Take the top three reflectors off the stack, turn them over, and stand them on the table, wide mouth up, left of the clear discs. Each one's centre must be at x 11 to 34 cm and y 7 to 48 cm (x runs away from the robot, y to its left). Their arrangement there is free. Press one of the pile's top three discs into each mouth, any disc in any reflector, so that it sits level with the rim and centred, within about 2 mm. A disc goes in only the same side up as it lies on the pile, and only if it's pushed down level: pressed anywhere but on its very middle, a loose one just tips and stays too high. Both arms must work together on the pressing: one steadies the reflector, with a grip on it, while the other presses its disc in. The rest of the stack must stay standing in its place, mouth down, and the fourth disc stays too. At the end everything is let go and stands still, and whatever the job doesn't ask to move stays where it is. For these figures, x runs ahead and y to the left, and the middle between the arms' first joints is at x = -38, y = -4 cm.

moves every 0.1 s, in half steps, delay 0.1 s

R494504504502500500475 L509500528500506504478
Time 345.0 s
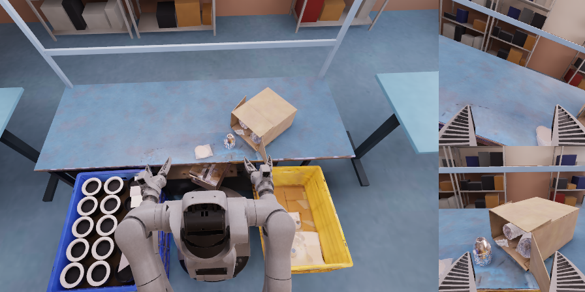C561 R552772388496537593600500504119e538729226 L424770381497537593593467517119e445731221

R487506509504498500475 L517500557502514506478
R487506511506498500490 L520494567504516508490e421588552
R485506513508498500500 L526492569502518508500e408588565
R483508513508498500500 L530494572497520510500
R487506511506498500500e514512505 L525488561500516508500
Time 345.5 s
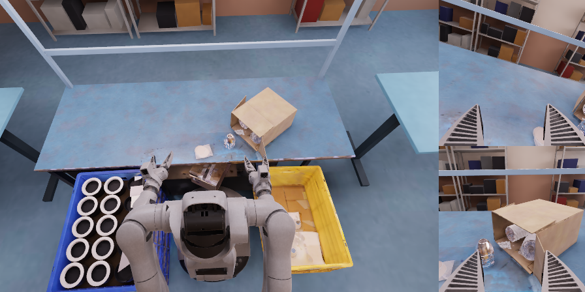C561 R549774390494532594600501506093e539731227 L429772395507539592596473504095e432747234

R485506513506496500500e514514507 L527484562498518508500
R479510517506496500500 L531490564491522510500
R483506513506498500500 L523484553496516508500e440552605
R485508515506498500500 L525480553495518510500e439542623
R481512519508496500500 L531490558487522513500
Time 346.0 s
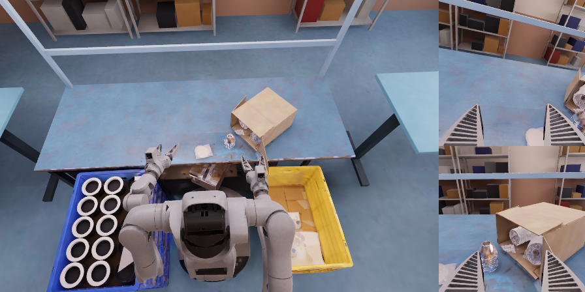C561 R546777393493528596600500508093e540734229 L436771408518546587597479490095e417761259

R485508513506498500500 L520482547493516510500
R483508515506498500500 L516486547489518515500e361466623
R481514519508498500500 L525490553483524519500
R479516523510496501500 L529490560477528523500e338398682
R479516525510496501500 L527488563475532527500e347364700
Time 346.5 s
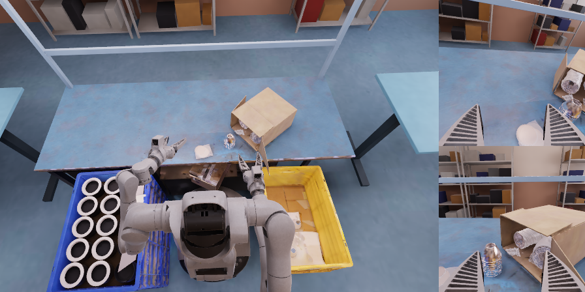C561 R542781397491523597600500510093e540738232 L445770416529554579596483477095e397757284

R475518525510496501500 L519484565472532529500e365330701
R475518525508496500500 L502480568474528531500e400312689
R477518525508496500500 L486470569480520531500e446326657
R477518525510496501500 L495462564487518525500
R477520525510496501500 L509464555487520521500
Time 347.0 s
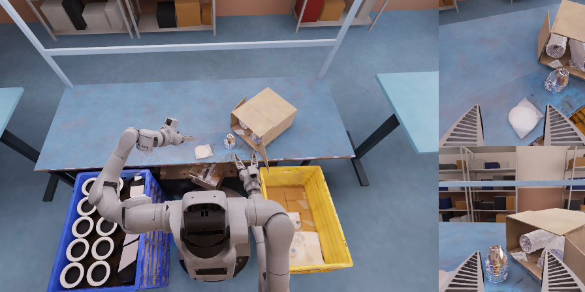C561 R537787403487516598599500513093e540746238 L456772426534579551588493452095e376721328

R479520527510496503500 L522472545485522519500e520364607
R479520527510496503500 L524472543487522519500
R477520525510496503500 L515466549491520520500
R477518525508496502500 L522472539493520518500
R477518525508496500500 L524476533493518516500
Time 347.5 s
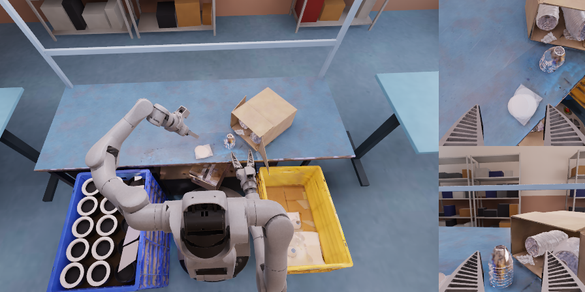C561 R532793409485509598599500515093e540753247 L462776430527592528577498436095e386692352

R477520525510496501500 L527490523491518514500
R479520525510496501500 L529498522493518514500
R481518525510496503500 L527510513493516512500
R479518525510494503500 L528520507493516512500e567464530
R481518523510494503500 L524534501496514508500
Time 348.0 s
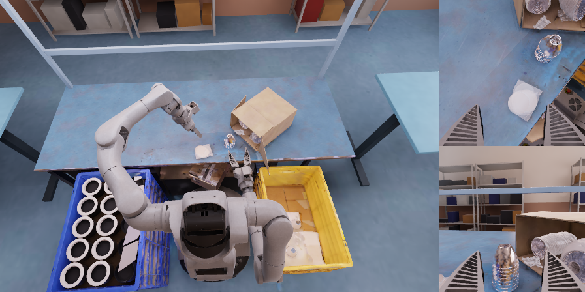C561 R528800415482501598598500518093e540760256 L467781432518597516566500425095e401677362

R483518523508496502500 L528534503498512504500
R483518523508496502500 L520548497500510502500e524498509
R485518523510496503500 L518556493502508498500e510504505
R487516521510496503500 L518550499506506492500
R487514521510496503500 L512558497509504490500
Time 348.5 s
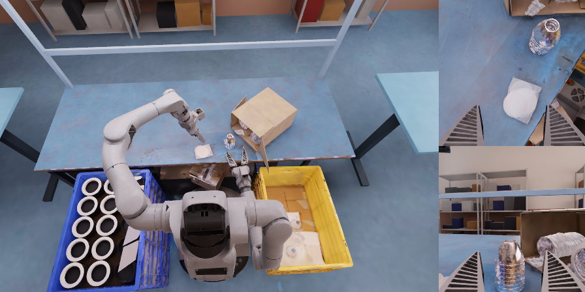C561 R526806419479494598598500521093e540765268 L472793432519597516560501420095e405678365

R489512519508496502500 L505572490509502486500
R491510518508496502500 L503570488509500484500
R493508512506496500500 L501558490507500488500
R493504510506498500500 L500546492507498488500e469532482
R496502508 L502536494507498488500
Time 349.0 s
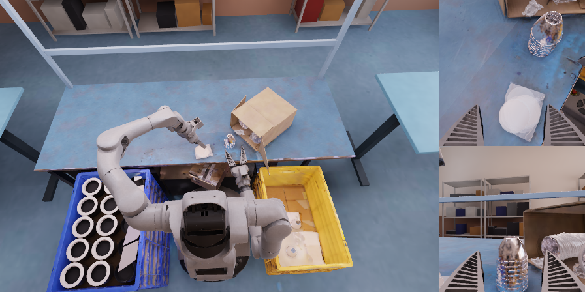C561 R524810423477489597597500523093e540768278 L474807431530593523560501420095e396687361

R496500508504498502500 L498530496507498490500
R494500506 L500526496506500492500
R494498504 L498524494504500494500
R496498502 L500518494502498496500
R496500502 L500516496502498496500
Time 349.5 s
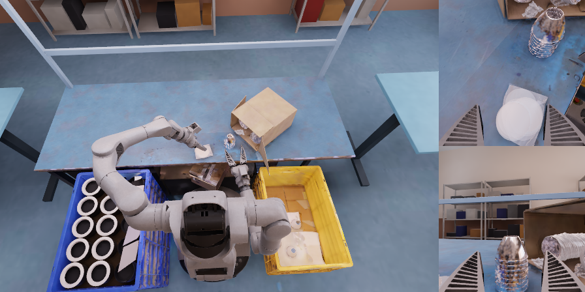C561 R524810424476487596597500524093e539769282 L473812431535589528560501420095e391692357

R496500502502498500500 L502514496502500496500
R496498502 L500514496502500496500
R496498502 L502514496502500496500
R496498502502498502500 L500512494
R496496502 L500508494
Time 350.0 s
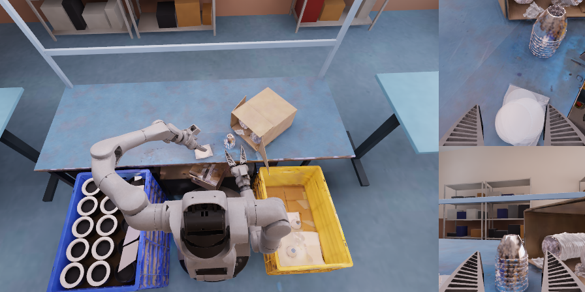C561 R524811424476486596597500524093e540769283 L473814431537588530561501421095e390694356

R496496502 L500504498
L502504498
L502504498
hold
hold
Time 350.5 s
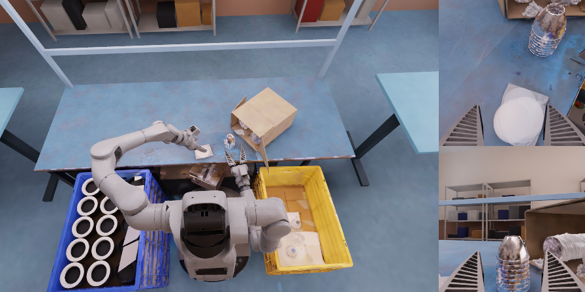C561 R524811424475486596597500525093e540769285 L473815430538588530561501421095e389694356

hold
R495504516 L492512496500508498490
R492510532 L483524489500518498490
R490506544 L480528491500520500485
R488502545 L488526497500518500491
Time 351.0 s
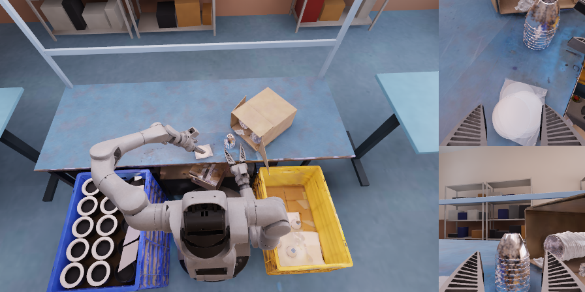C561 R523812429475486596597500525093e539770289 L471820428541588526552501415079e389695356

R490498530 L496512502500510500500
R493498526 L500508502500510500500
R491500526 L500512502500514500500
R491498528 L500510504502512498500
R493498522 L502506504502506498500
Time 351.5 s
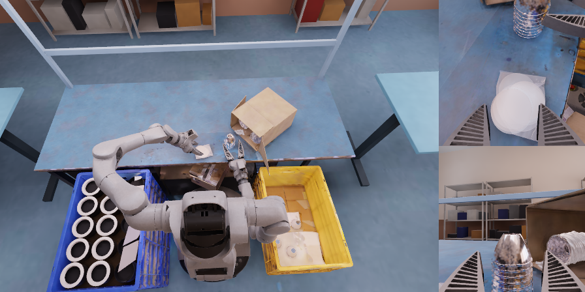C561 R521813436475486596597500525093e538770297 L470823428544587521542501409074e391696357

R495498518 L502506502
R495498514 L500506500
R493498512 L500506498
R496500508 L500504498
R496500508 L500504500
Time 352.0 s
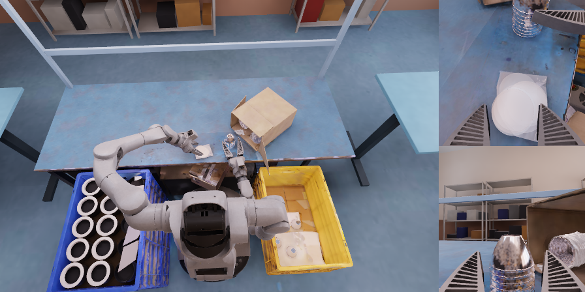C561 R520812439475486596597500525093e537770301 L470825428544587521541501409074e391697357

R495500510 L500504500
R496498508 L502504500
R496498506 L502504500
R498500504
hold
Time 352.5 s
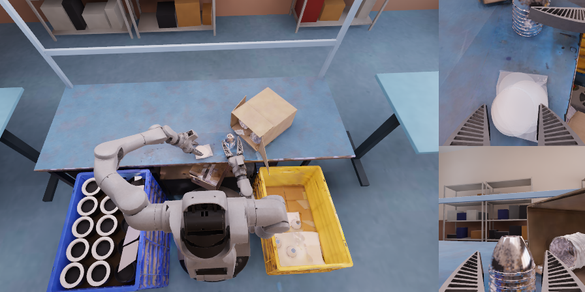C561 R520812441475486596597500525093e537769303 L470826429544587521541501409074e391698357

hold
R498500500500500500490 L500500500500500500490
R498500500500500500490 L500500500500500500490
R498500500500500500481 L500500500500500500487
R498500500500500500481 L500500500500500500492
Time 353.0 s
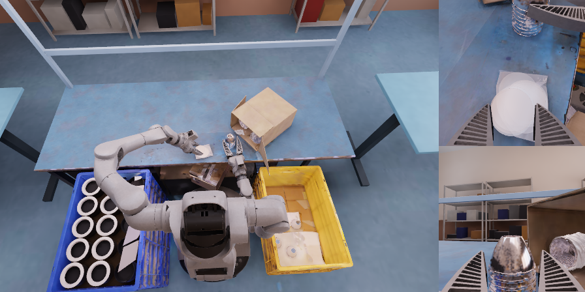C561 R520812441475486596597500525074e537769303 L470826429544587521541501409060e391698357

R500500500500500500484
R500500500500500500489
R500500500500500500490
R500500500500500500490
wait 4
R500488500500500500507 L498486500
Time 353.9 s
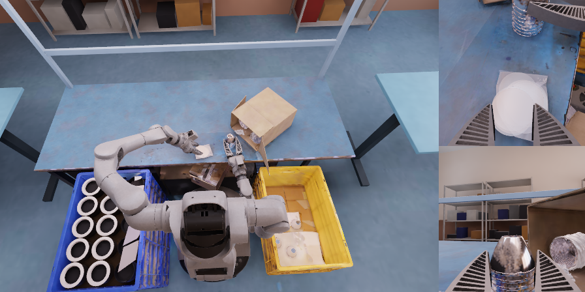C561 R520812441475486596597500525069e537770302 L471826429544587521541501409059e391697357

R500476500 L494470502
R500472496 L479452509
R502468496 L469444514
R502468496 L457448522
R502470494 L449454523
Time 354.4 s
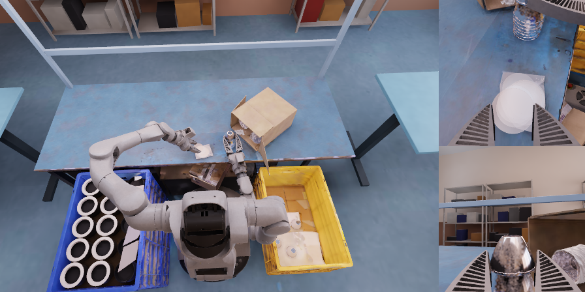C561 R519803442475485596597501525069e537770294 L466817429545587520541500409059e388693355

R502486494 L465470518
R502502496 L485484513
R502506498 L498494506
R502506498 L498496504
R504506498 L498496504
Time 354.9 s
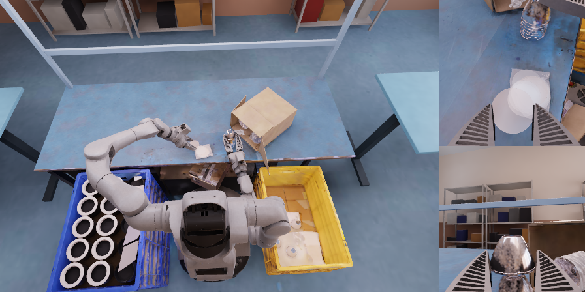C561 R519800441475485596597501525069e538770290 L461814431544587521541501409059e386690353

R504506500 L500494504
R502504500 L500496504
hold
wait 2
R488500497503500484500 L494486504500498500495
R472502493506500468500 L486474507500498500507
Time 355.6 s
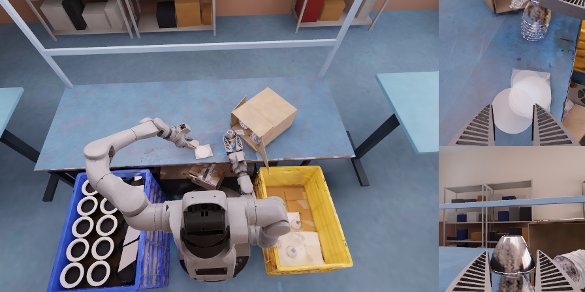C561 R518801441474486596597495525069e538770289 L461813432544587521541501409059e386689353

R464502490508500464500 L480470507
R457502488508498466500 L478470507500496500500
R453502487508498466500 L474472507
R449504485508498464500 L472472505
R445504485508498464500 L468472502500498500500
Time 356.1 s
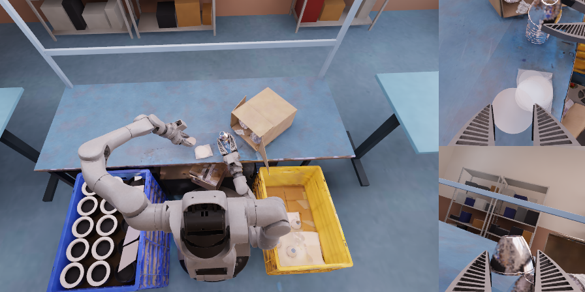C561 R507801438469489594589462525069e538769287 L455805433544587522543501410059e383686350

R443506485508498466500 L464474502500496502500
R441506485508498466500 L462478500
R439504485510498466500 L462480498498496500500
R437504485510498466500 L460482496
R433506484510498466500 L458482496
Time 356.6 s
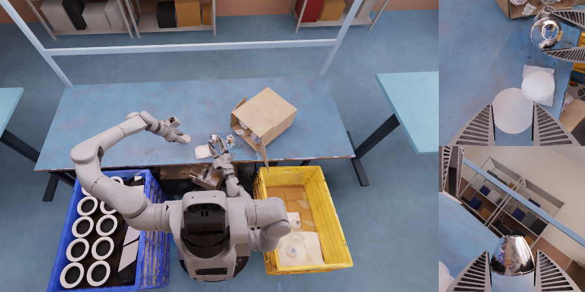C561 R491803434463492593571433522069e536769283 L447800433543587523545501411059e379683346

R433506484512498467500 L460482498500498502500
R433506484512498467500 L462482498500496500500e481502475
R433504486512496467500 L460484494e479504473
R433502486512496467500 L457498486
R433502488512498467500 L459496488498496502500
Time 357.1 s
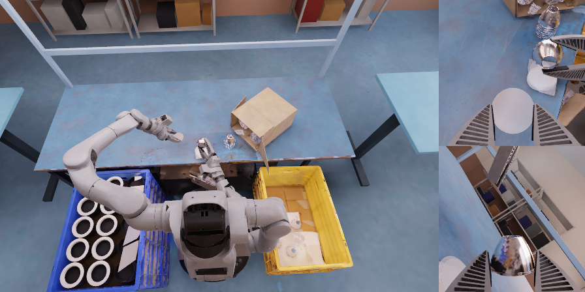C561 R473805429458495591545412516069e533768282 L437795432543587523547501412059e375682340

R433502488514496467500 L460490492
R432504490514496467500 L460490490500496500500
R434506491514496467500 L462492492
R434504491514496469500 L464492492
R436506491514496467500 L464492492500498500500
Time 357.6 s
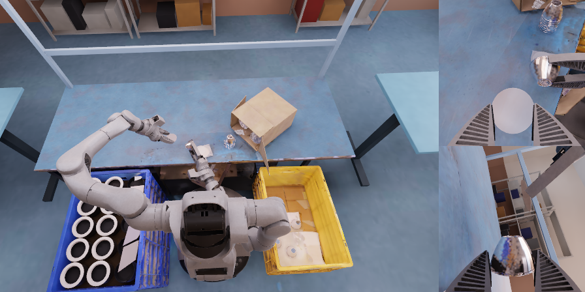C561 R455807425453498588515401505069e529767282 L427793430542587524549501413059e372681335

R436506491514494467500 L464494492
R436508491514494467500 L466498490500496500500
R440508493516494467500 L468500490
R440508493516494467500 L470500490
R444508495516496467500 L472500491500498500500
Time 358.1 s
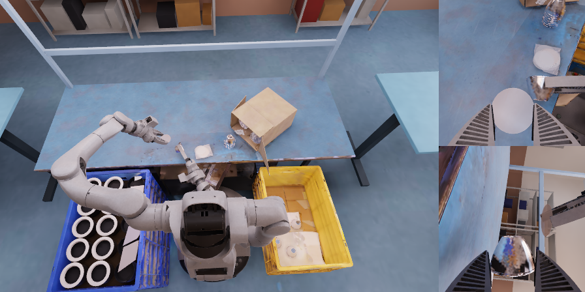C561 R439809421448501585484402491069e525766286 L419792428542587525551501414059e369681330

R446506495516494469500 L472502491
R448506495516494469500e494500530 L475504489500496500500
R450508495516494467500 L477506489
R460508502518494465500 L479508489
R460508500518492467500 L481510487500498500500
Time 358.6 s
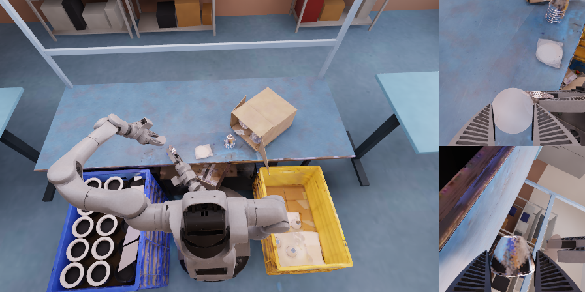C561 R426811418444505582456413475069e522765292 L413793426541587527553502415059e368681326

R460506498520492469500 L481514485
R462506500520492469500 L483518485
R464506500520492469500 L487520485
R468506502520492469500 L487520485
R472508503520492469500 L489522485
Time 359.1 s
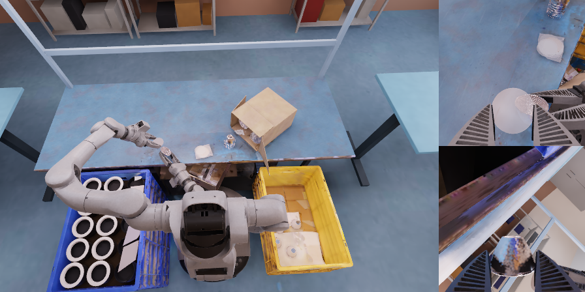C561 R416814416439507579437435457069e520764299 L409796424541587528553502415059e367682324

R474508503520492469500 L489522483
R476508503520492469500e508500534 L491524483
R478508503522492469500e510502535 L491526485
R491508512524492467500 L495528486
R491508512524492469500 L495530486
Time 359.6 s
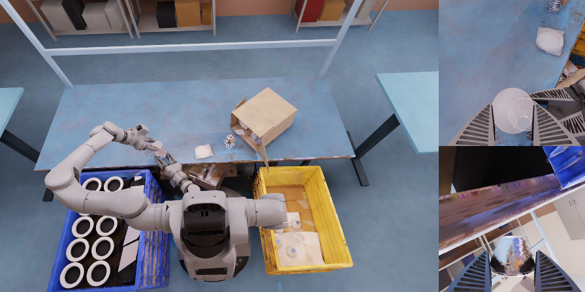C561 R409816415435510575427464442069e520764305 L407801421541587527553502415059e366684323

R490514507522490469500 L495530486
R490514505522490469500 L495532486
R496514506520492471500 L497532488
R500514506517492475500 L499528488
R500512506515494479500 L501524490
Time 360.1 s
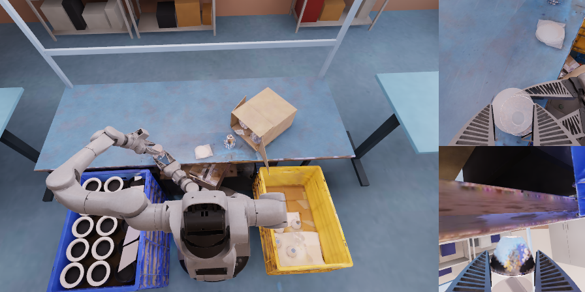C561 R407820415431514572427494432069e523764311 L406807419541587528553502415059e366685323

R502510508509498488500 L501520490
R502508506e501496518 L500518492
R498502502e501496516 L500516492
R503498512 L502516492
R504502508 L502516494
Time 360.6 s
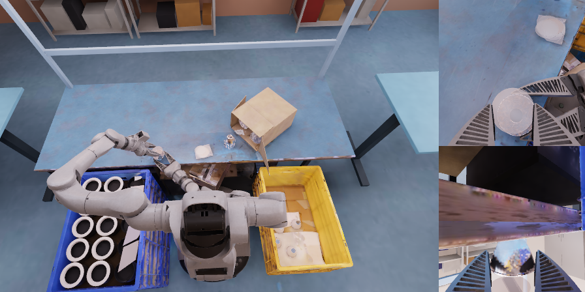C561 R407822415431514571428500431069e523764314 L406810417540587528553502415059e366686323

R498502502 L502516494
L502512494
L502506494
L502504496
L502504496
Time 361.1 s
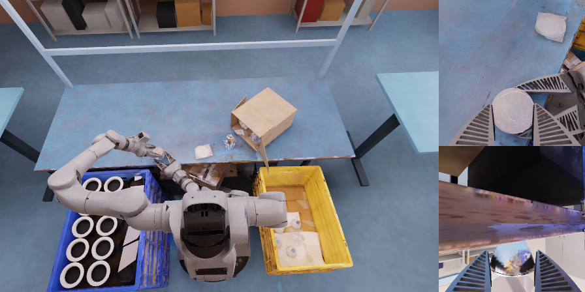C561 R407822416432514572428500431069e522764314 L406811417540587527553502415059e366687323

L502504496
L502504496
L502504496
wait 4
L500508500
L502514500
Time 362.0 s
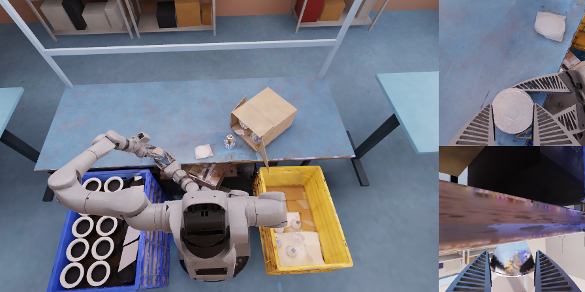C561 R407822416432514571428500431069e522763314 L407812417541587527553501415059e366687323

L500514500
L500512500
L500510500
L500510500
L498508500
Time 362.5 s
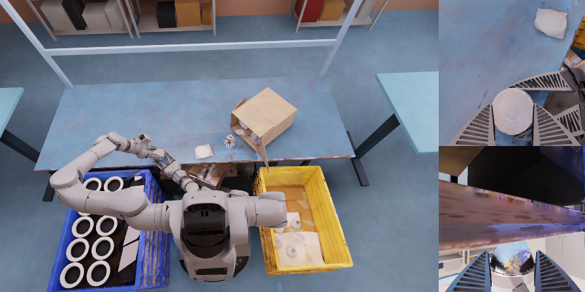C561 R407822416432514571428500431069e522763314 L407815416541587527553501415059e367688325

L498506500
hold
hold
L498500502500500500514
L498500502500500500510
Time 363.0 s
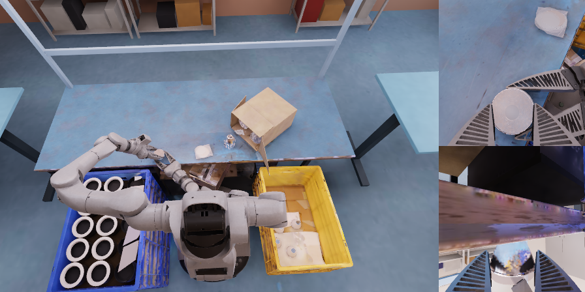C561 R407822416432514571428500431069e522763314 L407816417540587527553501415063e367689325

L500500500500500500505
hold
hold
hold
L500496500
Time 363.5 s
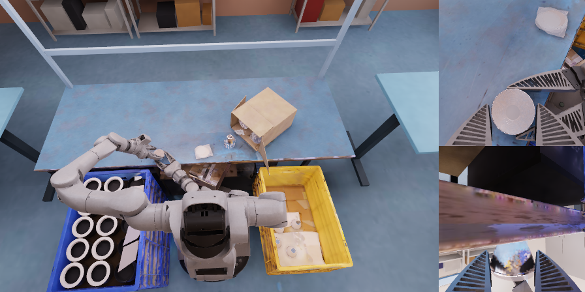C561 R407822416432514571428500431069e522763314 L407816416541587527553501415068e367688326

L500490500
L500486502489492511500
L500484508481486523500
L507480514481486527495
L507482512480486529495
L505486510478486529494e552470585
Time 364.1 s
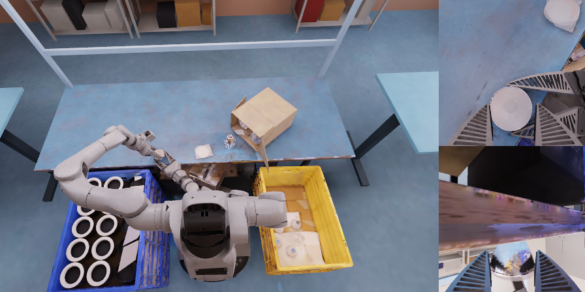C561 R407822416432514571428500431069e522763314 L407815416522596516563498422062e373685335

L503488510478488529494e565474592
L499484518480488531494
L501490512478486531494
L504494506487492517494
L506498502496500506494
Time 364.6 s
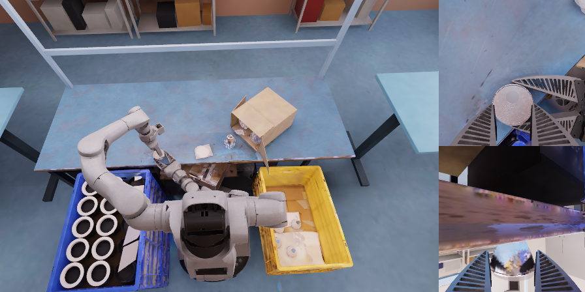C561 R407822416432514571428500431069e522763314 L408813417499600499571500430050e386681353

L498500500500500502494
L496500502500500502494
L498498500500500500494
L498498500500500500494
L496498502500500500494
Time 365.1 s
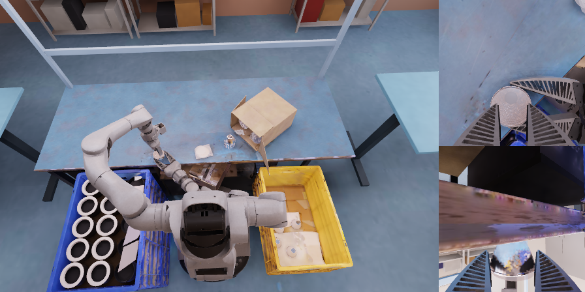C561 R407822416432514571428500431069e522763314 L408813417499600499571500429038e388681355

L498498502500500500494
L498498504502500500494
L500498504502500500494
L502498502500500500494
L502498500500500500494
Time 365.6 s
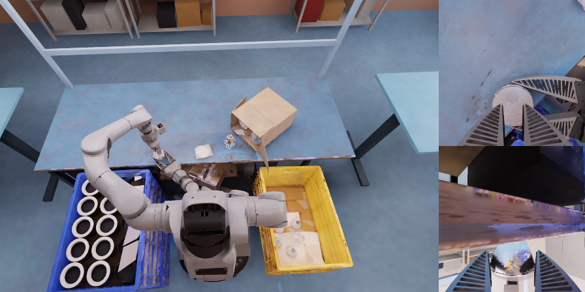C561 R407822416432514571428500431069e522763314 L407813417499600499571500429025e388681354

L500498500500500500494
L500500500500500500494
L500500500500500500494
L500500500500500500494
L500500500500500500495
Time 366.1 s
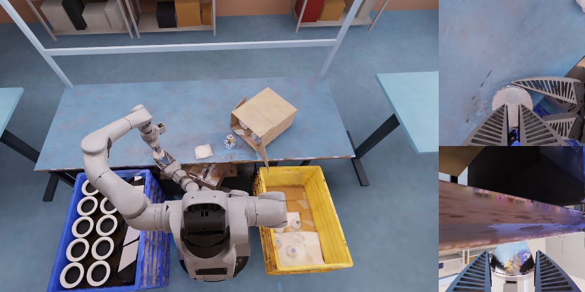C561 R407822416432514571428500431069e522763314 L408813417499600499571500429013e388681355

hold
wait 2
L498508500
L498516500
L500516498
L502516498
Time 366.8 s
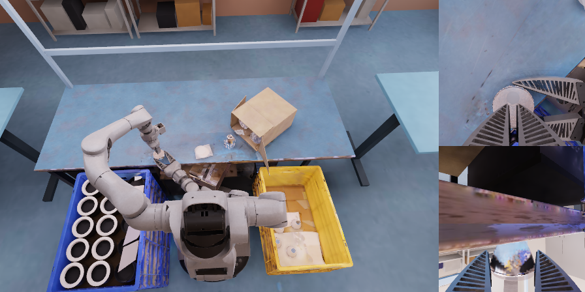C561 R407822416432514571428500431069e522763314 L407814417499600499571500430010e388682355

L502516498e512496509
L502514498e514492509
L501502512
L503506510
L502506504
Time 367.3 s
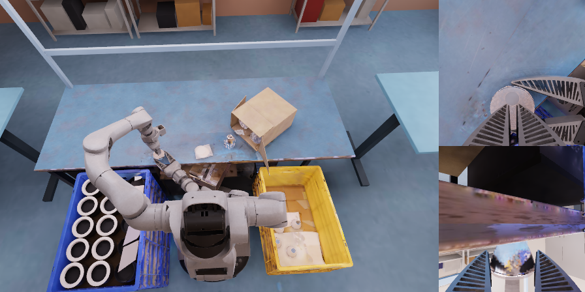C561 R407822416431514571428500431069e522763314 L407817417499600499571500430010e390681356

L502510498
L502512498
L502512498e512494509
L502510498e512490509
hold
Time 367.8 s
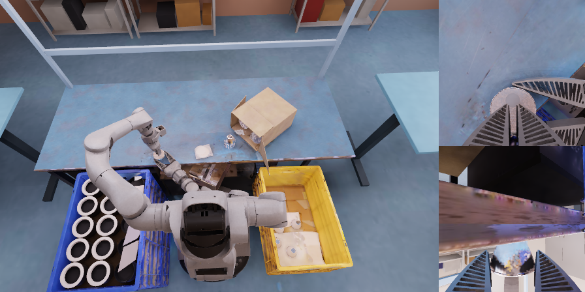C561 R407822416431514571428500431069e522763314 L407819417499600499571500430010e391681357

L502504500
L502504500
L502504500
L502504500
L502504500
L502504500
L502504500
L502504500
L502504500
R500500500500500500525 L502478502502500498500
R500500500500500500525 L502452502506498496500
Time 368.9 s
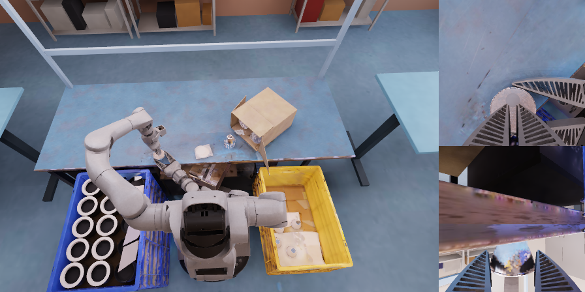C561 R407822416431514571428500431078e523764313 L407817417499600499571500430010e390679356

R510488495489504513515 L500438504506496494540
R523478487481508525500 L500440506506496494540
R537484482477510527500 L502444508508496494540
R543486482477510527500 L502448508508496496540
R549486485476510529500 L501454510506496496529e487470479
